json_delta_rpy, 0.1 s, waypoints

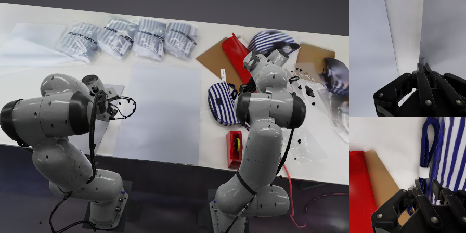R 638 -392 76, -11 29 -95, -33 89 31, 32. L 417 390 57, -2 1 -100, 14 99 0, 9. Camera -105 -14 1126, 47 2 -88, 9 -100 2

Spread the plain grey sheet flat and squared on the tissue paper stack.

{"right": {"position": {"x": -0.2, "y": 0.3, "z": 0.2}, "rotation": {"roll": -0.1, "pitch": -0.5, "yaw": -0.5}}, "left": {"position": {"x": -0.2, "y": -9.3, "z": -36.8}, "rotation": {"roll": -0.5, "pitch": -1.4, "yaw": 0.4}, "grip": 0.00}}
